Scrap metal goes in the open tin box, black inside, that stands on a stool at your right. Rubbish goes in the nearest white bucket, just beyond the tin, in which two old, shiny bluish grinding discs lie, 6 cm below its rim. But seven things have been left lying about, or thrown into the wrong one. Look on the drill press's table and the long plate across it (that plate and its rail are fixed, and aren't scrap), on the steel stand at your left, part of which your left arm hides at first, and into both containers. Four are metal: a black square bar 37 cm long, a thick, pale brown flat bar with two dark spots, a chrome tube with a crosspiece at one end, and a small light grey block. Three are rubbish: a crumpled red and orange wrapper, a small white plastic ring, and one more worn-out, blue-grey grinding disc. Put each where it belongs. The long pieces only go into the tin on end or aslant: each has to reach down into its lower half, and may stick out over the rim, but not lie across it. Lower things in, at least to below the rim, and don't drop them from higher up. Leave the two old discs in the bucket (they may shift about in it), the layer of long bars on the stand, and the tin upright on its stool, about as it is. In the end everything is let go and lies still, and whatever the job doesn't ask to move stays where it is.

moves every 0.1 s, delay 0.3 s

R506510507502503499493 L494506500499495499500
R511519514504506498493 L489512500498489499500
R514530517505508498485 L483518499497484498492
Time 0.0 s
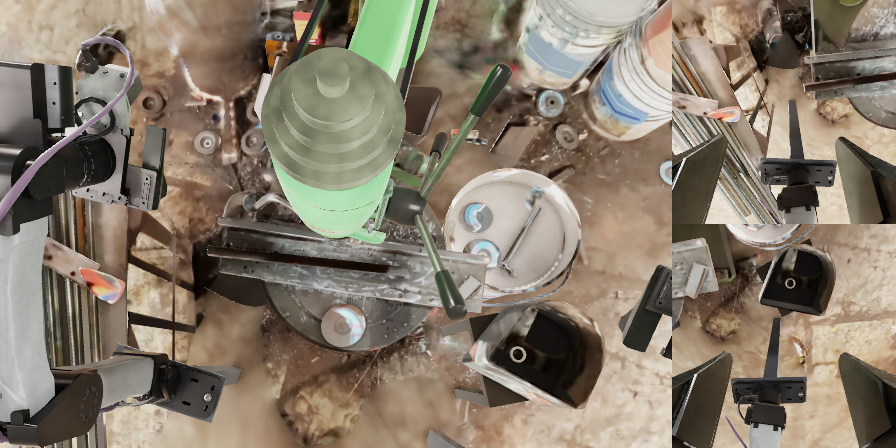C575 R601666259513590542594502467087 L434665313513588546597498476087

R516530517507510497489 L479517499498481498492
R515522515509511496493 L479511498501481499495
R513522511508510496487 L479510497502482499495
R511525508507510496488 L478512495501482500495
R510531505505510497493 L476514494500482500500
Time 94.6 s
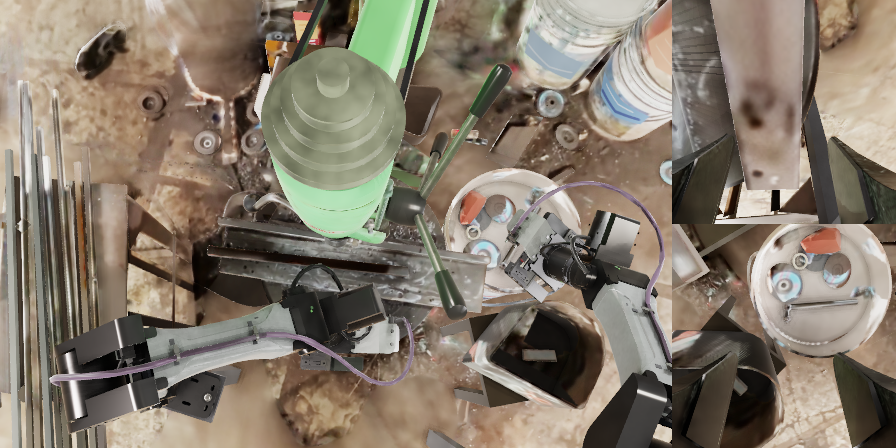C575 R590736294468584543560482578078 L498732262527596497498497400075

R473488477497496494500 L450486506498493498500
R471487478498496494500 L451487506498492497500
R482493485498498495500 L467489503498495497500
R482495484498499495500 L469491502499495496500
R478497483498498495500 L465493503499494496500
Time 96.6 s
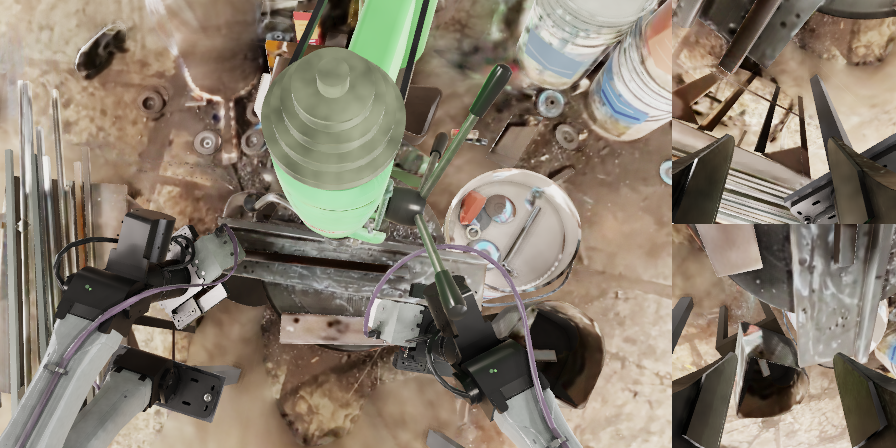C575 R539716263474592529522476594078 L442717284531591526558503419075

R466497499490498486500 L475484522501486497500
R460499497488497485500 L473484523501486497500
R464502495486498483500 L473484523501486496500
R473504496487500483500 L477485520502489496500
R475509498488500485500 L489487513502494497500
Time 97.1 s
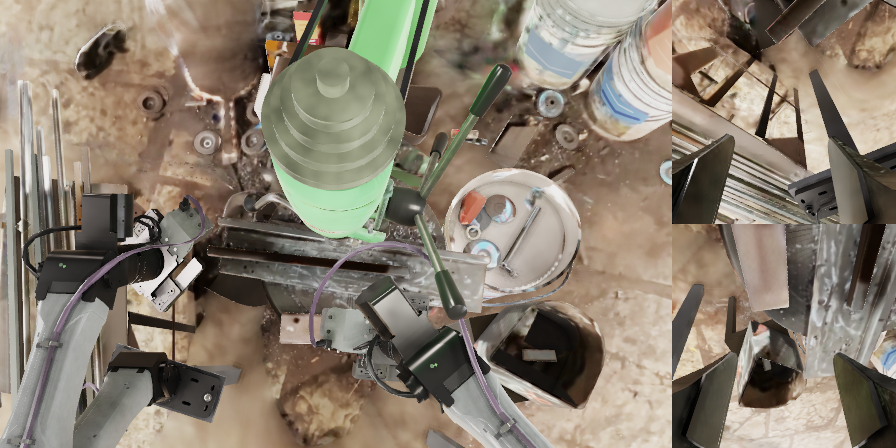C575 R524713260482597519513483598078 L432717290527593527572500431075

R476513500488500486500 L498488507503499497500
R475515503489500487500 L503489504504501498500
R482515501491500489500 L503489504504501498500
R492520498493501491500 L503489504504501498500
R498522497494501492500 L502489503504501498500
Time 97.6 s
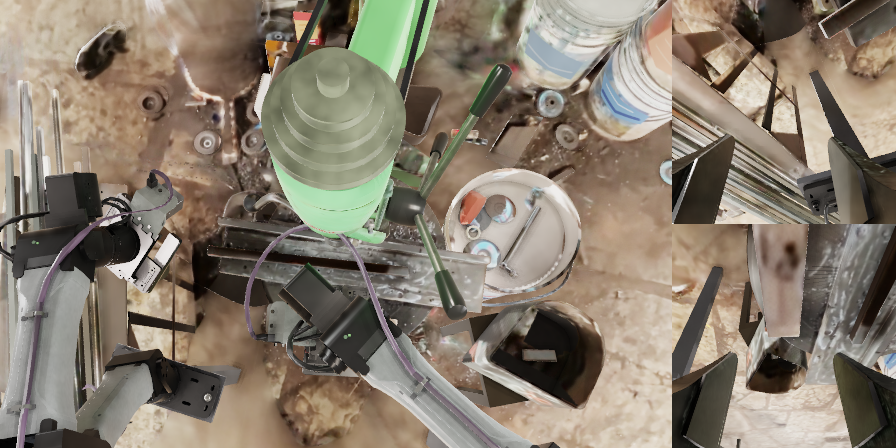C575 R509713261494600506509495599078 L425716295525593528579498438075

R497524500496500493500 L502491503503500498500
R495525501496500494500 L501493501
R494523502497499495500 L501496499
R493521504498499496500 L500497499
R493520505499499497500
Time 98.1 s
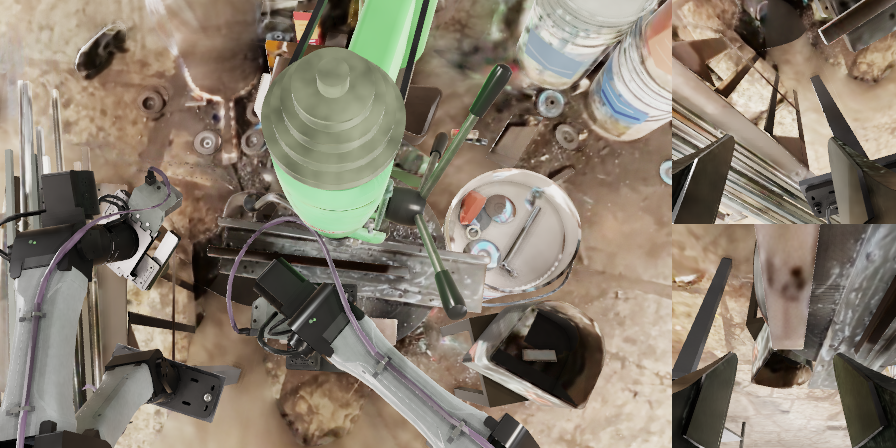C575 R507718260500600500509500600078 L426714296526592531578498438075

R492520505
R491520506
R491520505
R493519505499500497500
R494517504499500497500
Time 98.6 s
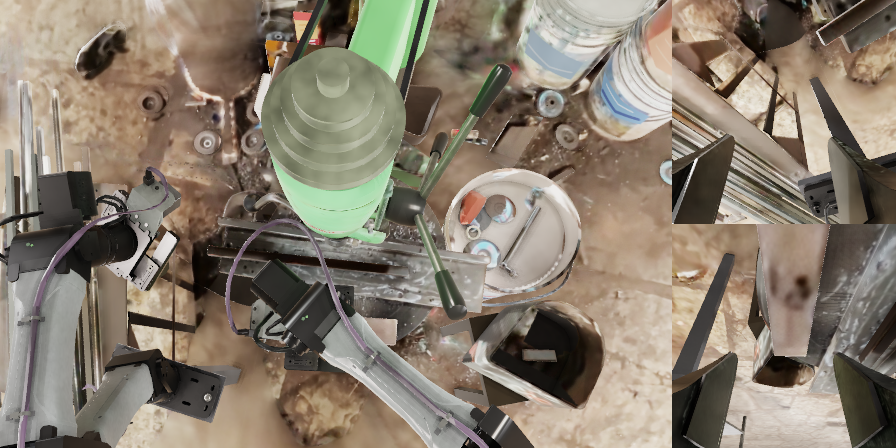C575 R506720260501600499509501600078 L426713296527591531578498438075

R495515504
R495513505
R495513505
R496511504
R497507503
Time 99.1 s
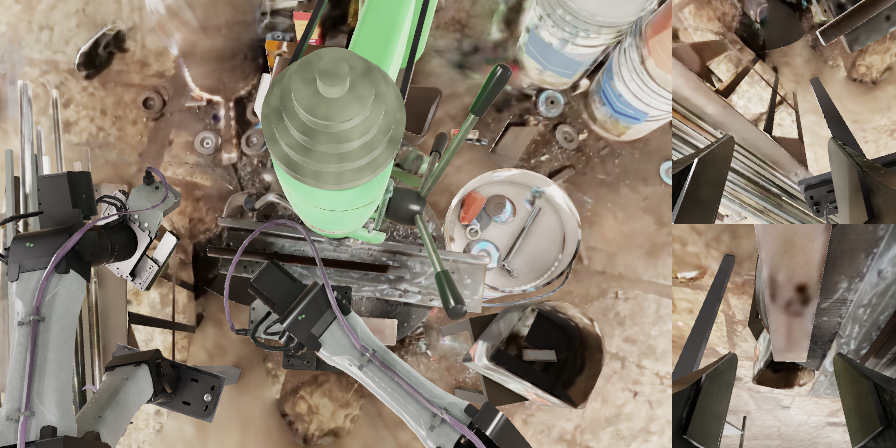C575 R505722261502600499509501600078 L426713296527591531578498438075

R498501503
R499499503
R501499502
hold
hold
